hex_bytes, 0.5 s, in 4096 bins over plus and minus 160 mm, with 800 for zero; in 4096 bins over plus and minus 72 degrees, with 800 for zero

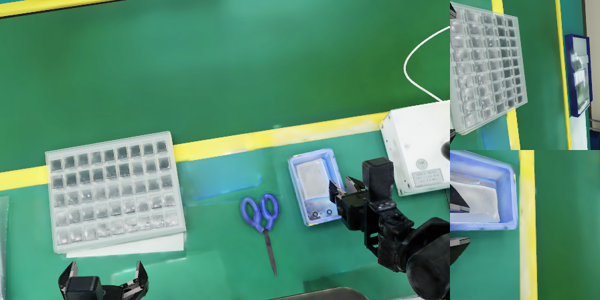R 243 1066 241, -24 74 63, 97 12 23, 29. L -208 954 82, -2 56 83, 100 2 1, 107. Camera 1118, 0 96 29, 100 0 0

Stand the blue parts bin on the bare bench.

8967E948B7F7800802A2D800800800800800800000
